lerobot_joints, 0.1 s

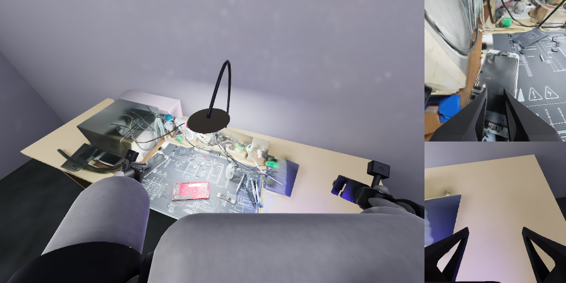R joints 47 21 56 -149 62 65 19, 313 -433 133, 61 -34 -71, -49 -87 -1, 89. L joints 24 39 21 -100 19 10 -42, 483 380 17, 77 -36 -53, -42 -91 1, 27. Torso joints 654. Base. Camera 63 61 632, 69 0 -72, 0 -100 1
{"right_j1.pos": 46.7, "right_j2.pos": 21.4, "right_j3.pos": 56.4, "right_j4.pos": -149.2, "right_j5.pos": 61.7, "right_j6.pos": 64.9, "right_j7.pos": 19.2, "right_grip.pos": 99, "left_j1.pos": 24.3, "left_j2.pos": 39.5, "left_j3.pos": 20.9, "left_j4.pos": -99.8, "left_j5.pos": 18.9, "left_j6.pos": 10.4, "left_j7.pos": -41.5, "left_grip.pos": 30, "t1.pos": 654.0, "forward.pos": 0.0, "left.pos": 0.0, "turn_left.pos": 0.0}

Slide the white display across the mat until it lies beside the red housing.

{"right_j1.pos": 46.7, "right_j2.pos": 21.4, "right_j3.pos": 56.4, "right_j4.pos": -149.2, "right_j5.pos": 61.7, "right_j6.pos": 64.9, "right_j7.pos": 19.2, "right_grip.pos": 99, "left_j1.pos": 23.1, "left_j2.pos": 40.3, "left_j3.pos": 20.6, "left_j4.pos": -98.5, "left_j5.pos": 18.8, "left_j6.pos": 9.7, "left_j7.pos": -42.7, "left_grip.pos": 31, "t1.pos": 654.0, "forward.pos": -0.2, "left.pos": 0.2, "turn_left.pos": 0.0}
